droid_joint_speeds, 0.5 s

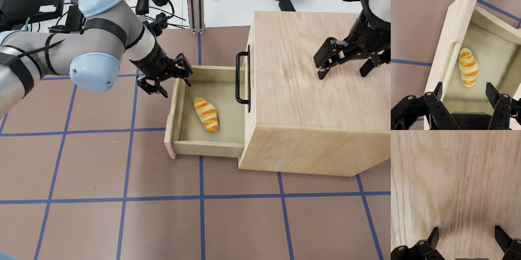R joints 82 -90 91 -92 -91 -9, 514 -318 330, 1 0 -100, 2 -100 0, 89. L joints -98 -110 -91 -66 68 -20, 584 59 199, -1 -37 -93, 21 -91 36, 73. Camera 175 -15 793, 42 4 -91, -1 -100 -5

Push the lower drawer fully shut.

[0.00, -0.01, 0.00, 0.00, 0.00, 0.00, 0.00, 0.25, -0.32, -0.18, 0.03, -0.35, 0.87, 0.17]
